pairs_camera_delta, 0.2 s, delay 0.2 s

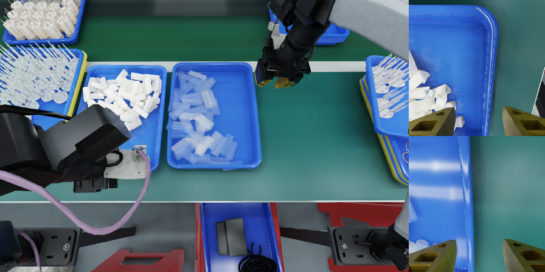R 170 -137 551, -16 39 91, 99 3 16, 39. L -200 63 472, 4 15 99, 3 99 -15, 39. Camera 565, 0 -36 -93

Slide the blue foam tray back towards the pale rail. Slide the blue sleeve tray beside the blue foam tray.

R: position x=+27 y=+3 z=-37 rotation rx=+8.5 ry=+2.2 rz=+0.3 grip=+1 | L: position x=-15 y=-3 z=-36 rotation rx=-0.6 ry=-0.9 rz=-4.2 grip=+1
